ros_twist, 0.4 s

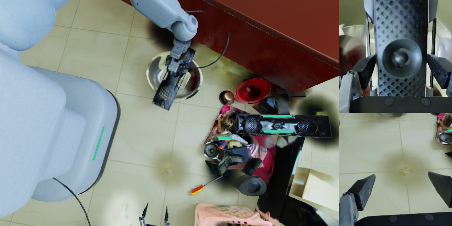R 362 -199 193, -3 80 -60, 100 5 2, 83. L 295 450 119, -5 -29 -95, -98 19 0, 73. Camera 357 65 1002, -5 19 -98, 97 23 0

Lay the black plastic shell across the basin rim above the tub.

right_twist: {linear: {x: 0.000, y: 0.000, z: 0.000}, angular: {x: 0.00, y: 0.00, z: 0.00}}
right_gripper: {position: 0.082}
left_twist: {linear: {x: 0.001, y: 0.001, z: 0.000}, angular: {x: 0.00, y: -0.01, z: 0.00}}
left_gripper: {position: 0.092}
